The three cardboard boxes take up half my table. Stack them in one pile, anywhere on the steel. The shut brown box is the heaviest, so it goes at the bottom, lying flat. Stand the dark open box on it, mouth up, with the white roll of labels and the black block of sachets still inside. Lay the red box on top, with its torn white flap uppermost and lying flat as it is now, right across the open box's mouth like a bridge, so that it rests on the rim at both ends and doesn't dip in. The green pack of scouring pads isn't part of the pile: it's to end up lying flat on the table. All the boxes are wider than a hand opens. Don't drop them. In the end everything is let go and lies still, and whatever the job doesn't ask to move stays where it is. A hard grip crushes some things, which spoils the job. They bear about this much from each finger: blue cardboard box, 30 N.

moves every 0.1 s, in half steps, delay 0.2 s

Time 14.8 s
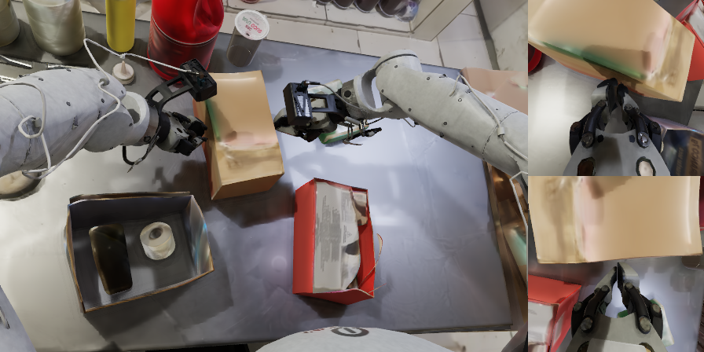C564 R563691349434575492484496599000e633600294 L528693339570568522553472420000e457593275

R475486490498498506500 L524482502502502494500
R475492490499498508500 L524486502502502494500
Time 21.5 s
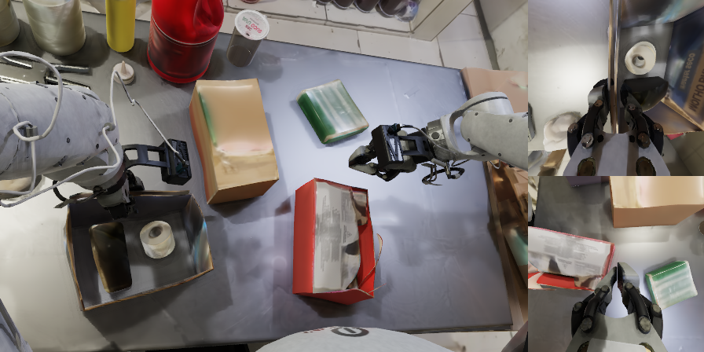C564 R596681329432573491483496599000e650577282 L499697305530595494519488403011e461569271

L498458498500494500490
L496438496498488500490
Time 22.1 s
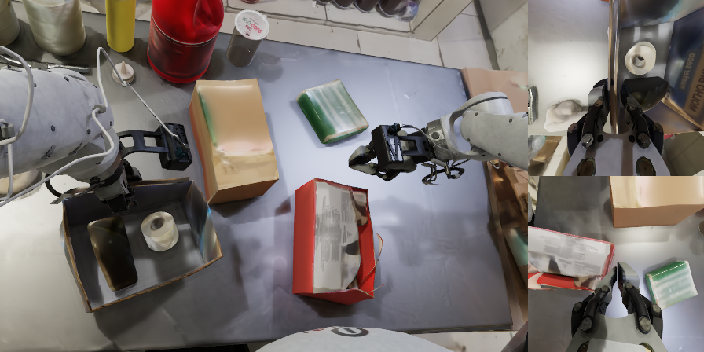C564 R596681329432573491483496599000e650577282 L498681305531595498533488407011e459557262

L499420512502466500490e488460443
L507432522502462500490
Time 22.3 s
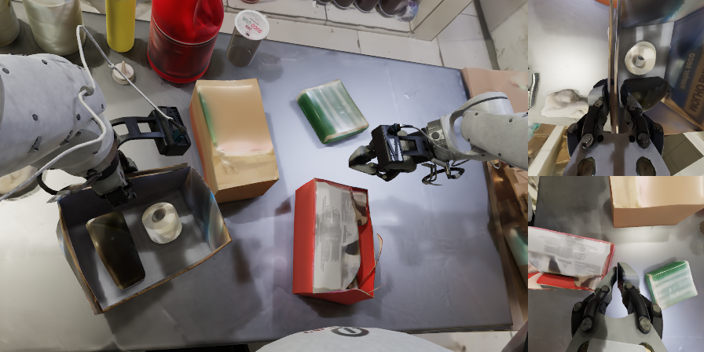C564 R596681329432573491483496599000e650577282 L497672305530595502544487411011e458552256

L518452531502462502490
L522468537502464502490
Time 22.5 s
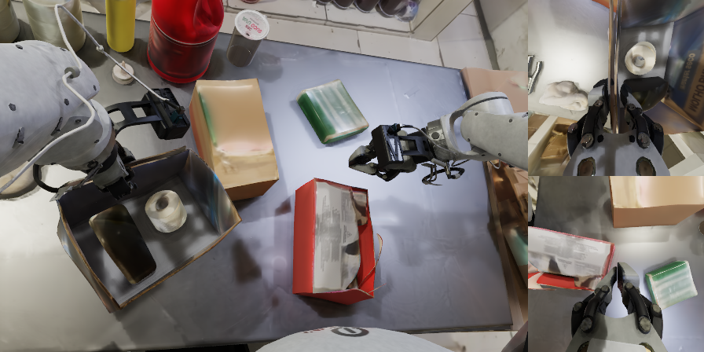C564 R596681329432573491483496599000e650577282 L498665307530595506556487418011e458548251

L533482542500464500490
L537490550500462500490
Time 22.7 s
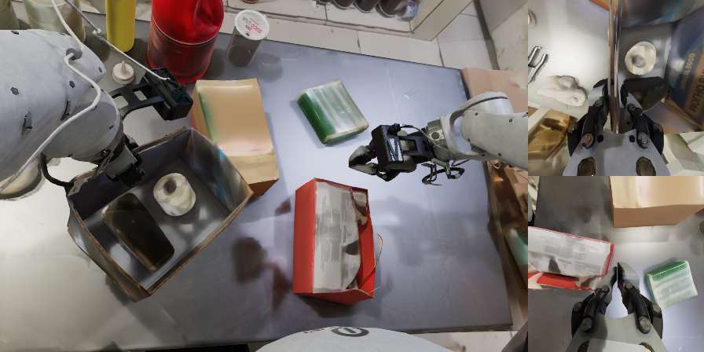C564 R596681329432573491483496599000e650577282 L500662310529595510567488427011e461546251

L541496549500462502490
L541498547500462502490e522510529
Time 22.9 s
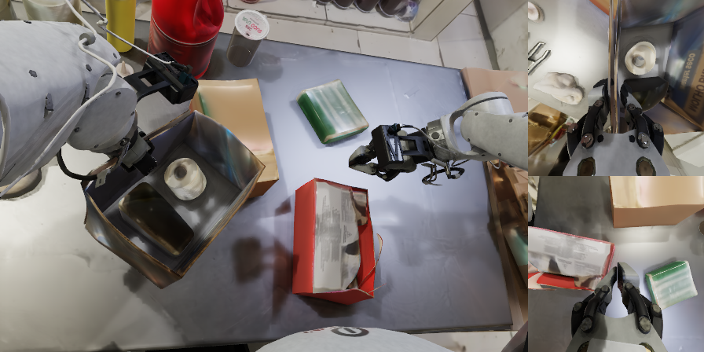C564 R596681329432573491483496599000e650577282 L503660315527595515577487438011e464545253

L545498547502464500490e520512529
L549496547502462498490
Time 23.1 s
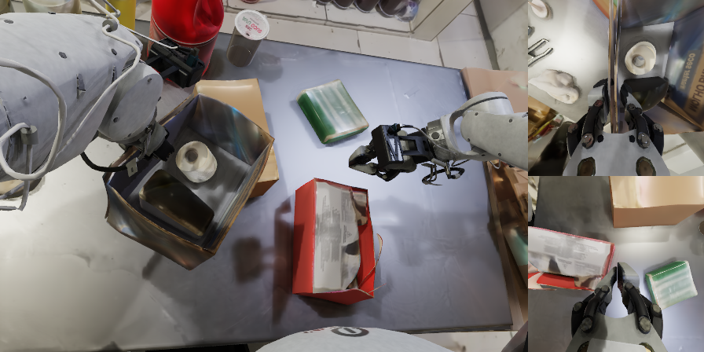C564 R596681329432573491483496599000e650577282 L507660320524595518586488450011e467546255

L549500547500462500490
L547502547500462500490
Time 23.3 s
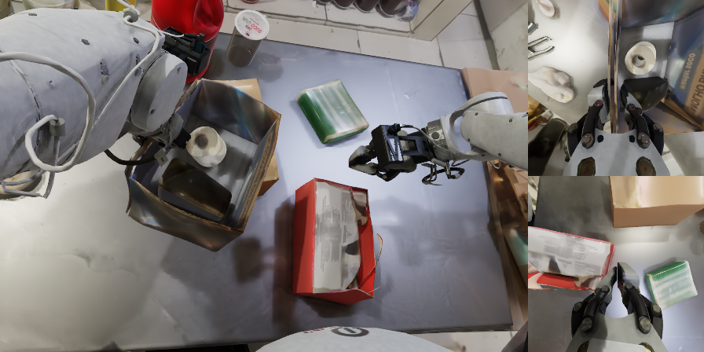C564 R596681329432573491483496599000e650577282 L512660325522595522592488462011e469547258

L545508547502462500490
L545510547502462500490
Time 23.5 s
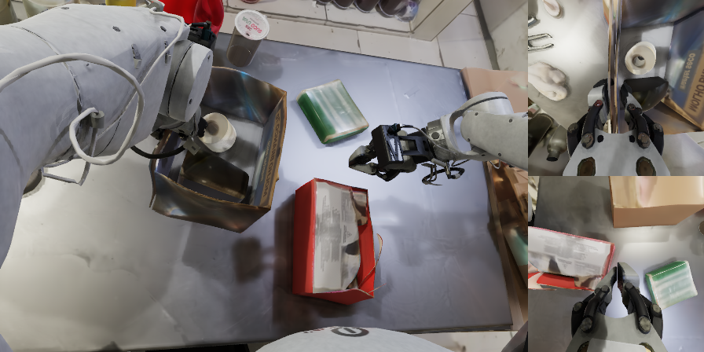C564 R596681329432573491483496599000e650577282 L516660329518595524596488476011e473548262

L543516545500464500490
L543520545500462500490
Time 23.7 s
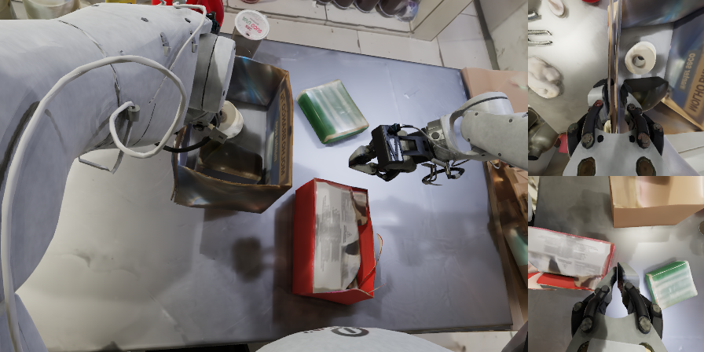C564 R596681329432573491483496599000e650577282 L520661334514595527599488491011e477550265

L533518538502470500490
L526512528502480500490e514528525
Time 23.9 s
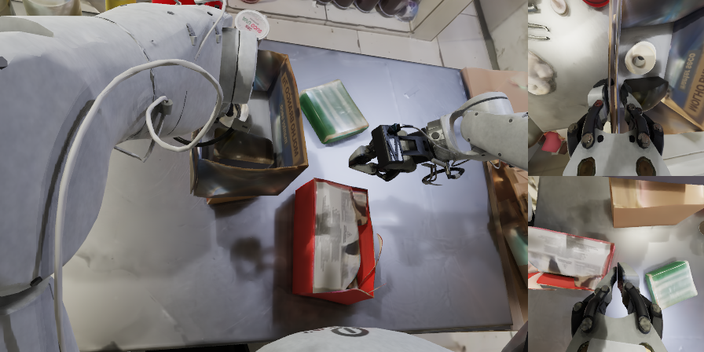C564 R596681329432573491483496599000e650577282 L524663338510595528599488505011e481553269

L513506515500490500490e503518514
L508502505
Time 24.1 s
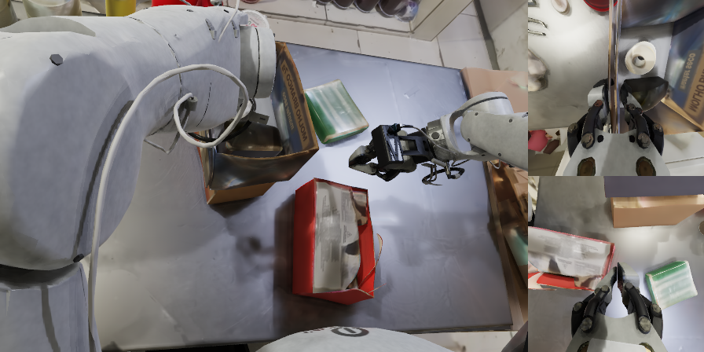C564 R596681329432573491483496599000e650577282 L526665341507595529599489512011e483556271

hold
hold
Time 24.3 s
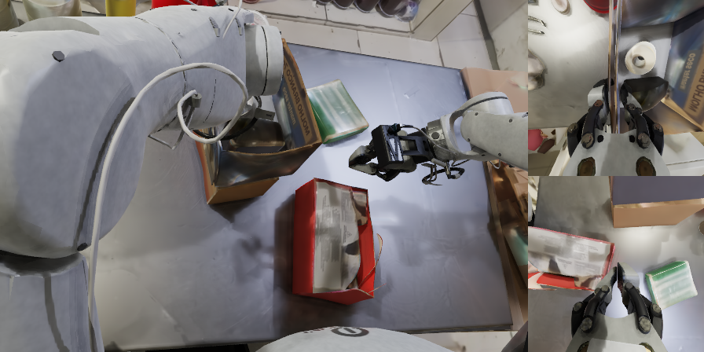C564 R596681329432573491483496599000e650577282 L527665341507595529598488513011e483557272

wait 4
L502504502
L500510504
L500518504
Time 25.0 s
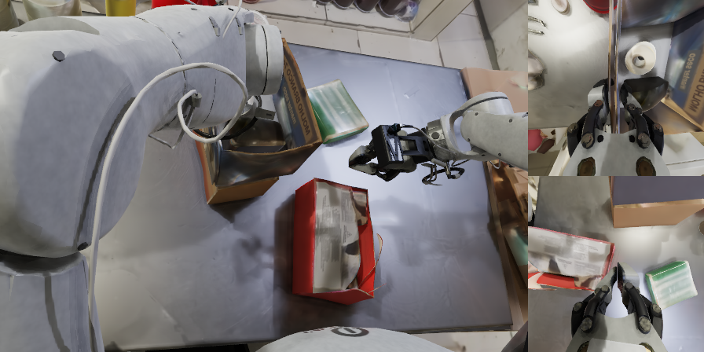C564 R596681329432573491483496599000e650577282 L527665341508595529598488513011e483557272

L498524506
L500524504
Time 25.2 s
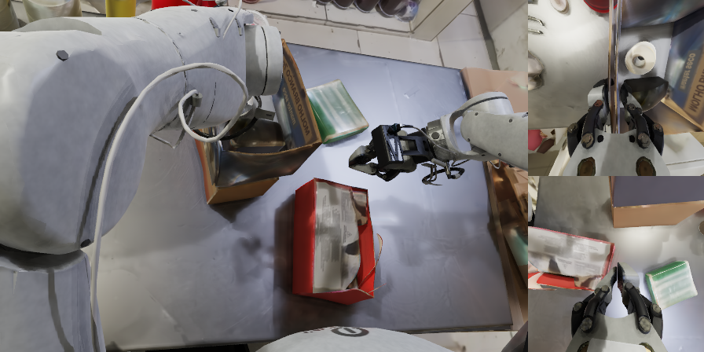C564 R596681329432573491483496599000e650577282 L527667342507595529598488514011e483558273

L500520502
L500512502
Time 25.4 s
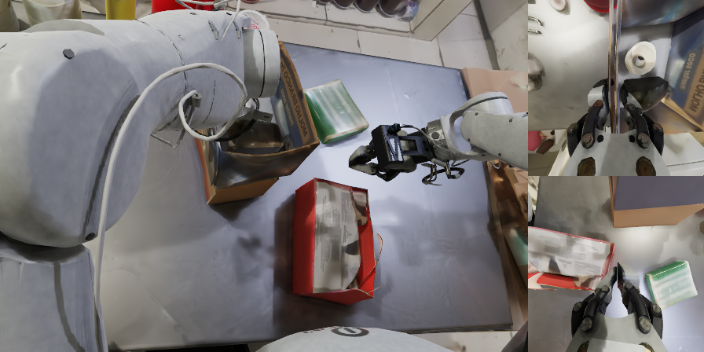C564 R596681329432573491483496599000e650577282 L527669342507595529598488514011e484559274

L500508502
L500502504502500500532
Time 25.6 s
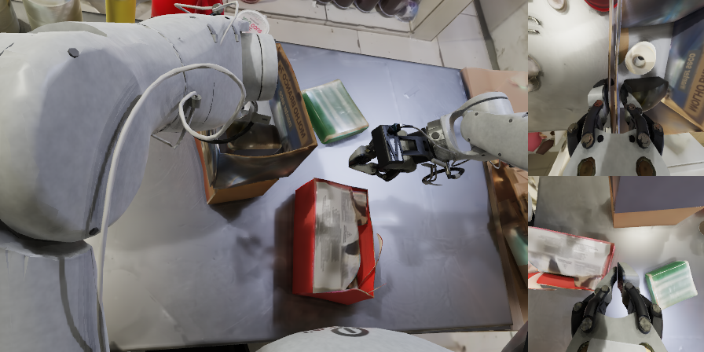C564 R596681329432573491483496599000e650577282 L526671342507595529598488514011e484560274

L500500502502500500532
L502500500500500500526
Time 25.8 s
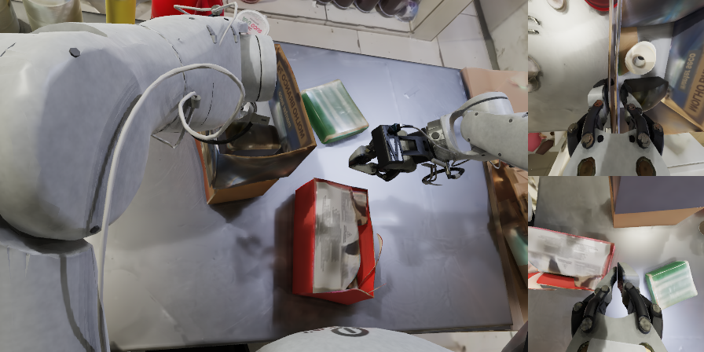C564 R596681329432573491483496599000e650577282 L526671342507595530598488514017e484560274

L502500498500500500508
hold
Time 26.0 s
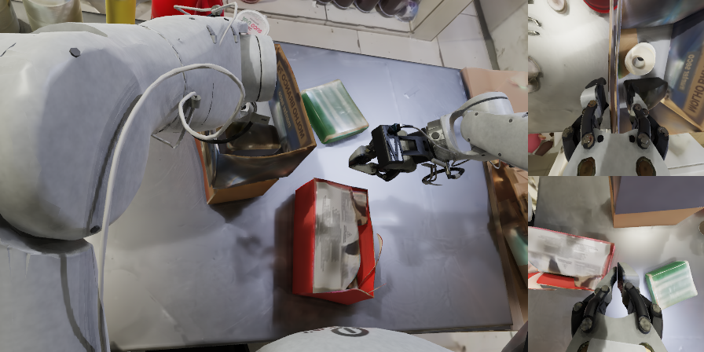C564 R596681329432573491483496599000e650577282 L527671343507595530598488514041e484560275

hold
hold
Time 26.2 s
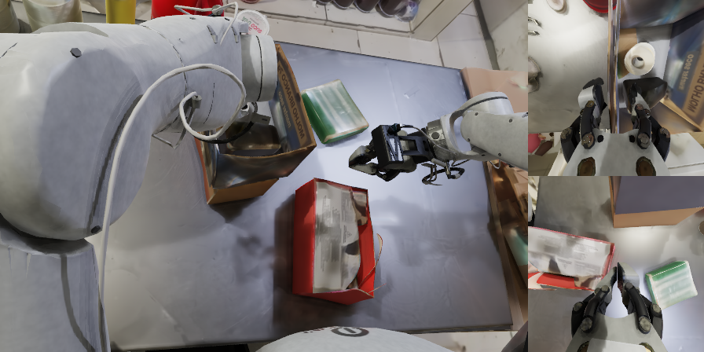C564 R596681329432573491483496599000e650577282 L527671343507595530598488514042e484560274

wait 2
R503498492502492500514 L498490500
R505496484504484498506 L496478500
R512492469506468498506 L492454501
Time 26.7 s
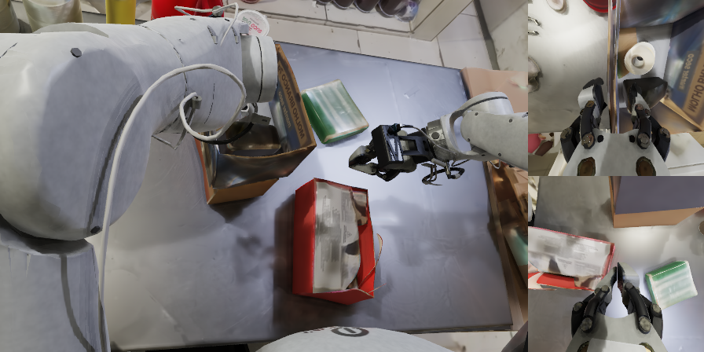C564 R597681328432573490481496598002e650577282 L527670342507595530598488514042e484560274

R515490455508454495500 L490438499
R517488457510448497507 L480430501
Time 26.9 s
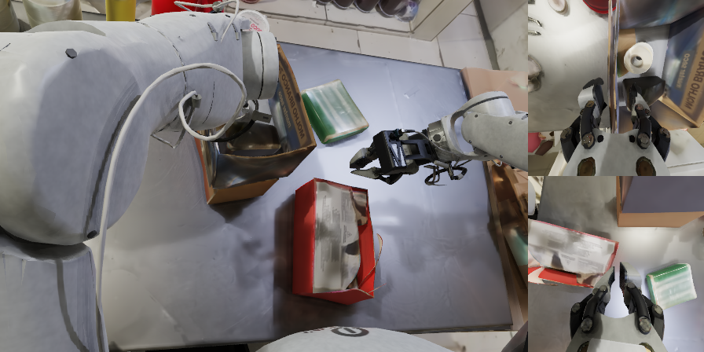C564 R598681325435574484470495595005e650576281 L526667342507595529598488514042e483558273

R517488457510446499506 L470432500
R520492463508446499509 L442442502
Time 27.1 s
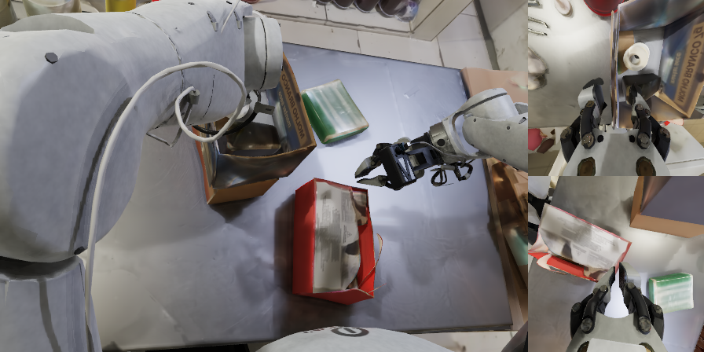C564 R600680319440575474453492588008e649575281 L525660342508595530598488514042e482554270

R518494467508444499506 L422452501
R518500471506444502509 L402464500
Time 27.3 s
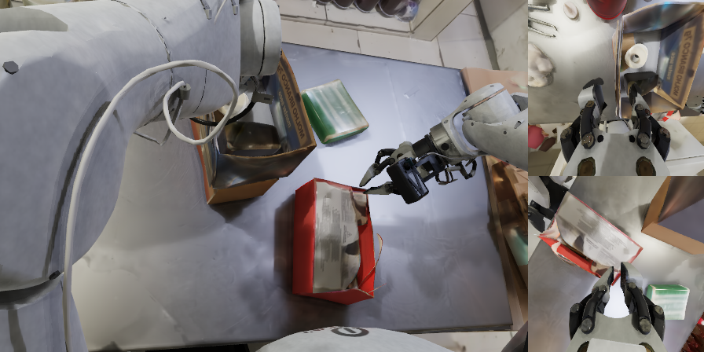C564 R603679315446576465436490576013e648575282 L520654342507595530598488513042e479551266

R518504471504444504506 L394470501e434494464
R522512472502444504508 L388480499e430502467
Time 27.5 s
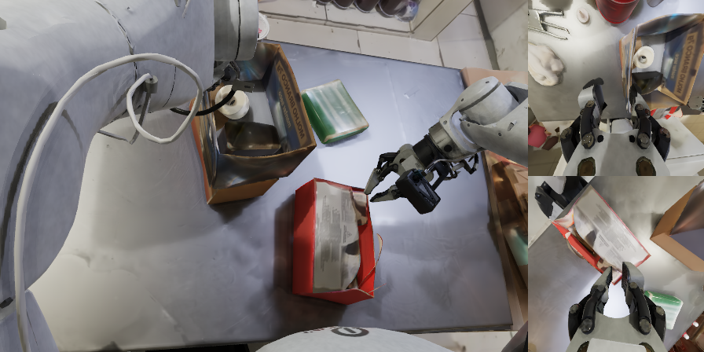C564 R605679312453577457422487561018e645575283 L511650342507595530598488513042e474549263

R522518474498444506505 L390486499
R526528474494444506500 L414494498
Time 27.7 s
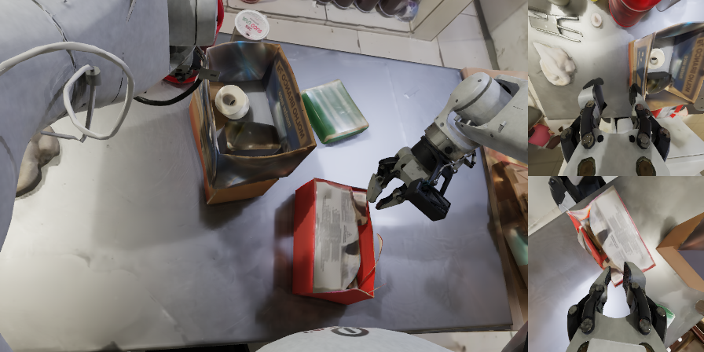C564 R607680309462577449411485544023e642576285 L499647342507595530598489513042e467549259

R528536474492446505500 L436496500
R525534478492458503500 L468496502
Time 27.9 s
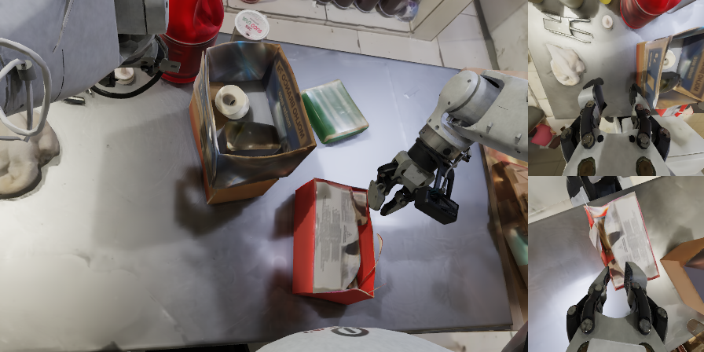C564 R610682306471575441405483525025e639579288 L490647342507595530598488514042e463549257

R517530483494468502500 L486498503
R507516491496484500500
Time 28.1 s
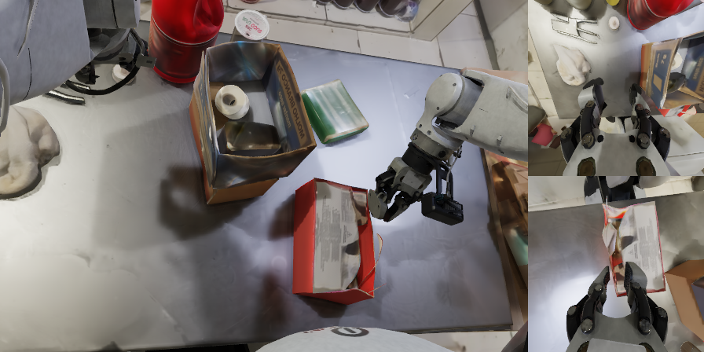C564 R613685304480573435402482510025e636582290 L486647342507595530598488514042e461549256

R500506496
hold
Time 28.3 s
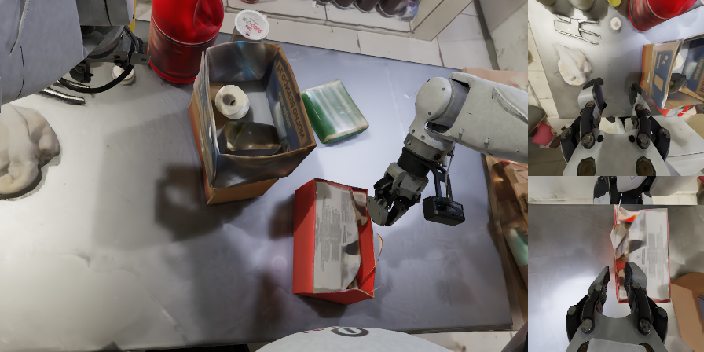C564 R614687303485572432402482503025e634584291 L486647342507595530598488514042e461549255

hold
hold
